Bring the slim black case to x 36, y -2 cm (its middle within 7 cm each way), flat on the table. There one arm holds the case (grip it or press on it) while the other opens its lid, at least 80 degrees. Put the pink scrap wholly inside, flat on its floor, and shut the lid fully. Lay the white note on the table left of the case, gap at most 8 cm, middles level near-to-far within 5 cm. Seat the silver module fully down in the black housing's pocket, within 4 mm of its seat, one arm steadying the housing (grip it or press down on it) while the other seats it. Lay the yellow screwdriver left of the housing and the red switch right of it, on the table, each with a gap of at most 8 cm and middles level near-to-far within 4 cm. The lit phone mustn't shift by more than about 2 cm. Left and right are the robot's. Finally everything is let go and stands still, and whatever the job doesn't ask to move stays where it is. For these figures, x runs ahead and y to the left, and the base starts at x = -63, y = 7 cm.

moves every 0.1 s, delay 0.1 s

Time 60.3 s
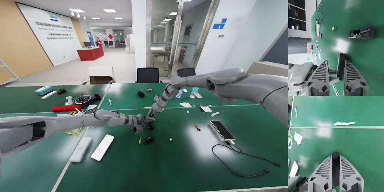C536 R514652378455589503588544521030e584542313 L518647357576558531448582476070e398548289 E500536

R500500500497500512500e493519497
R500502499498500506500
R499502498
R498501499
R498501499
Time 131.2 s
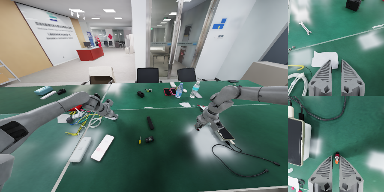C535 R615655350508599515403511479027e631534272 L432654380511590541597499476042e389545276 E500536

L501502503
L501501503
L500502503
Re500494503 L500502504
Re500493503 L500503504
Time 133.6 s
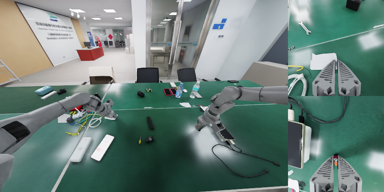C535 R616656348508599514403511480015e631532272 L432654381511590542597499476008e389545277 E500536

R500487502 L500487501
R500484504 L498485502
R499482505 L497485503
R499486505e500490503 L498488502
R500487506e499489505 L497488503
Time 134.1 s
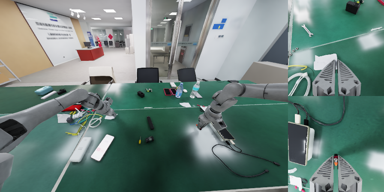C535 R616651347508599513403511480015e632530271 L432648381511590542597499476008e388543276 E500536

R499483512 L495487503
R500487509 L495489504
R500491504 L495489504e499489503
R500490504 L495487504e498487503
R501491505 L494485508
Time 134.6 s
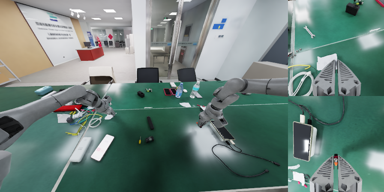C535 R616645349508599514403511479015e632527272 L430644381511590541597499476008e388540276 E500536

R501494505 L497490505
R501496504e499493504 L498494501
R501497503e499492504 L498495501
R500496507 L498495502
R499497505 L498495502
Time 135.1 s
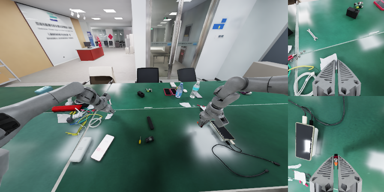C535 R616644350508599514403511479015e632525272 L429640383511590542597499476008e387537276 E500536

L498495502
L498495502
L498496502
Re499493505 L499497501e500493503
Re499492505 L499497501e500492503
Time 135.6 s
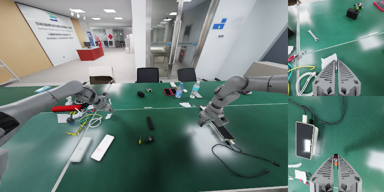C535 R616644350508599514403511480015e632524272 L428639382511590541597499476008e387537276 E500536

R499497505 L499492506
L500493505
R500502499 L500496502
R501502499 L499497501
R501502499 L499497500
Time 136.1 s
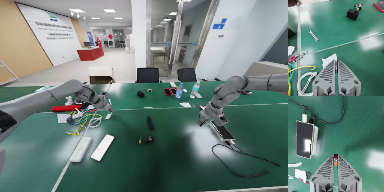C536 R616643350508599514403511480015e631522273 L427637383511590542597499476008e387534277 E500536

L499497501
Re499493504 L499497501
Re498492504 L499497502
R500497505 L499497501
L499497501
